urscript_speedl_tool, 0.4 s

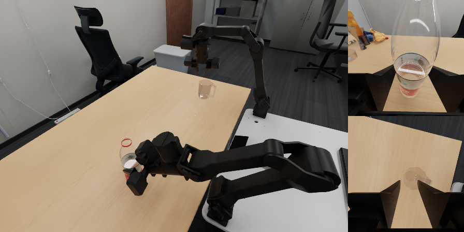R 157 453 965, 13 95 29, 95 -4 -30, 38. L -143 501 374, -87 38 32, 35 0 94, 61. Camera 619, 0 62 78, 100 0 0

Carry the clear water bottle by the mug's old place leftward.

speedl(in_tool([0.000, 0.000, 0.000, 0.00, 0.00, 0.00]), a=5) # right
rq_move(144) # right
speedl(in_tool([-0.016, -0.002, 0.007, 0.00, 0.01, 0.00]), a=5) # left
rq_move(83) # left
